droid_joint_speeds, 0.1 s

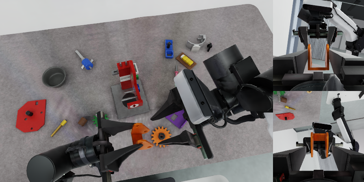R joints 20 93 110 -90 -57 -56, 225 -60 360, -14 84 -52, -98 -4 19, 53. L joints -36 73 41 55 47 153, 221 -7 358, 9 -96 27, -98 -4 19, 41. Camera 162 1 748, 38 -6 -92, -16 -99 0

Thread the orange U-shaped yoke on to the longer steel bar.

[0.00, 0.00, 0.02, -0.02, 0.01, -0.01, 0.41, 0.00, 0.00, 0.00, 0.00, 0.00, 0.00, 1.00]
